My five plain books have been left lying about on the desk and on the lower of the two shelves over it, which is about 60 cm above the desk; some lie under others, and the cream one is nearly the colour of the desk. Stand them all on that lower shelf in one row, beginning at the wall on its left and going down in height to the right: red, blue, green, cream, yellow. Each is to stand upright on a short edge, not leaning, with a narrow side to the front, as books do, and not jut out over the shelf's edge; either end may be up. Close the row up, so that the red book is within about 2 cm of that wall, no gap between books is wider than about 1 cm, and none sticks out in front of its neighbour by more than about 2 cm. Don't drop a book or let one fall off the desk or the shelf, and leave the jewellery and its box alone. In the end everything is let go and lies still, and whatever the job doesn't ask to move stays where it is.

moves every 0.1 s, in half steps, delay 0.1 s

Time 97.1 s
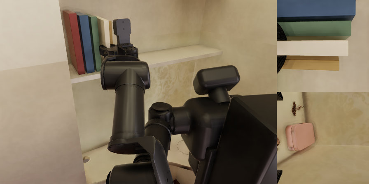C528 R621679467474528592596502527105e651626330 L465548440454502589589499546020e498585312

L500504500
L500504500500500500540
L501504502500500500540
L501504502500500500540
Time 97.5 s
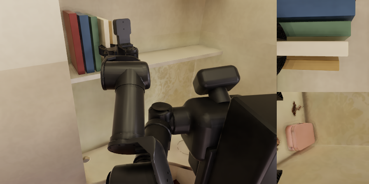C528 R621679467474528592596502527105e651626330 L465548440453502588588499547043e498586312

L500502500500500500540
L500502500500500500529
L500502500500500500519
L500502500500500500508
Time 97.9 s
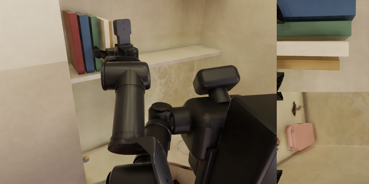C528 R621679467474528592596502527105e651626330 L465548440453502588588499547084e498586311

hold
hold
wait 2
L515500474
L528500447
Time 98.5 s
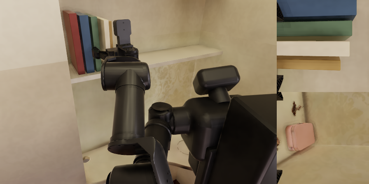C528 R621679467474528592596502527105e651626330 L466549439454503589589499546086e499587311

L522492458
L538492483501504502500
L564500498498510501500e497510500
L544498499500506503500e489510502
